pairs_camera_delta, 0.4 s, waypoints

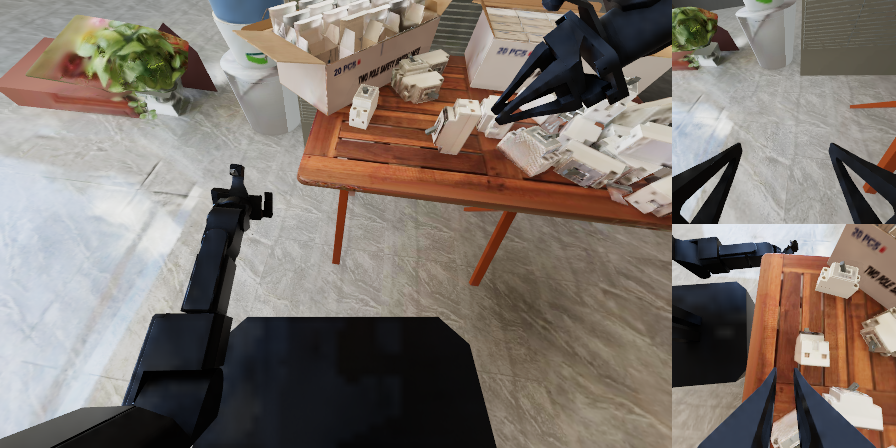R 229 -153 308, -59 36 73, 9 -86 50, 19. L -242 -82 639, -7 -45 89, 99 7 11, 99. Base. Camera 286, 1 -50 -86

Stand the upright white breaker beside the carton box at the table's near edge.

R: position x=+4 y=-8 z=+4 rotation rx=+0.0 ry=+0.8 rz=+1.5 grip=+53 | base forward=+0 left=+0 turn_left=+0.0
